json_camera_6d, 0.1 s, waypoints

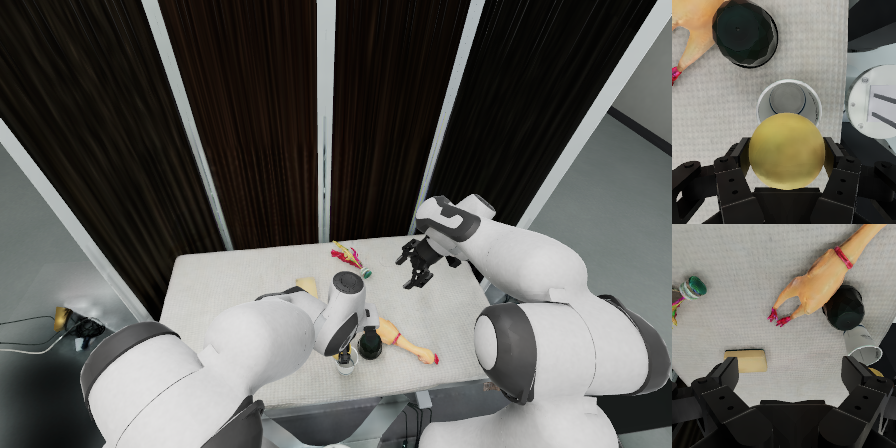R 205 157 1012, -52 64 56, 12 70 -70, 85. L 15 357 945, -4 70 71, 10 71 -70, 58. Camera 1071, 3 -71 -71
{"right": {"position": [0.205, 0.157, 1.012], "rotation": [0.844, 0.301, 0.444, 0.116, 0.705, -0.700], "gripper": 0.085}, "left": {"position": [0.015, 0.357, 0.945], "rotation": [0.994, -0.046, 0.099, 0.102, 0.709, -0.697], "gripper": 0.058}}

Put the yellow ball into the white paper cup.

{"right": {"position": [0.205, 0.157, 1.012], "rotation": [0.850, 0.292, 0.439, 0.117, 0.707, -0.697], "gripper": 0.085}, "left": {"position": [0.031, 0.387, 0.975], "rotation": [0.994, -0.052, 0.099, 0.107, 0.708, -0.698], "gripper": 0.058}}
